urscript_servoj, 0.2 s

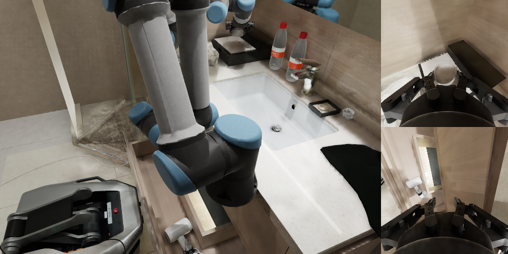R joints -82 -57 155 -175 -118 21, -48 -112 531, 50 -14 -86, 85 -12 52, 50. L joints -213 -100 139 -123 -45 -96, 431 417 774, 32 63 -71, 88 -47 -2, 54. Camera -293 -744 1270, 29 71 -64, 93 -37 0
servoj([-1.4269, -0.9933, 2.7123, -3.0523, -2.0629, 0.3640]) # right
rq_move(105) # right
servoj([-3.7113, -1.7457, 2.4214, -2.1527, -0.7921, -1.6804]) # left
rq_move(94) # left

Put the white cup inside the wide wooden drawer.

servoj([-1.4949, -1.3230, 2.7545, -2.8672, -2.1468, 0.4474]) # right
rq_move(104) # right
servoj([-3.8032, -1.7412, 2.3757, -1.9371, -0.8253, -1.9503]) # left
rq_move(213) # left
